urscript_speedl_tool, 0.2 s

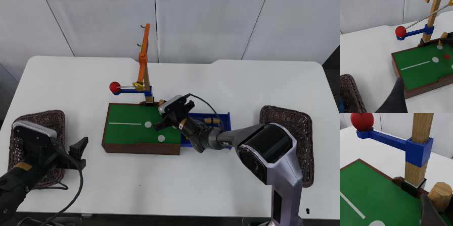R -20 746 437, -56 38 73, 79 0 61, 21. L -248 564 237, 27 53 80, 95 0 -32, 69. Camera 884, 1 88 48, 100 -1 0

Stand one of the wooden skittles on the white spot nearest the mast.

speedl(in_tool([-0.014, -0.003, 0.006, 0.02, 0.01, 0.01]), a=5) # right
rq_move(255) # right
speedl(in_tool([0.000, 0.000, 0.000, 0.00, 0.00, 0.00]), a=5) # left
rq_move(74) # left
